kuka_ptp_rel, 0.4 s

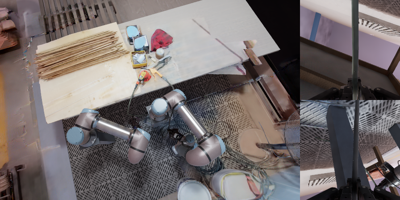R joints -78 -10 110 -127 -109 -173, -153 -386 -341, 76 50 -41, -43 87 25, 11. L joints -41 6 86 -72 -39 -216, 116 -81 -297, 97 -6 23, 14 93 -33, 10. Camera -219 -160 1247, 27 -9 -96, -34 -94 0

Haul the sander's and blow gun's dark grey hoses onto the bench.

R: PTP_REL {A1 0.53, A2 -1.67, A3 0.93, A4 -1.42, A5 4.45, A6 -2.76}
R: GRIP(0.5)
L: PTP_REL {A1 -0.85, A2 -4.77, A3 3.86, A4 -6.63, A5 -4.78, A6 5.76}
L: GRIP(0.0)
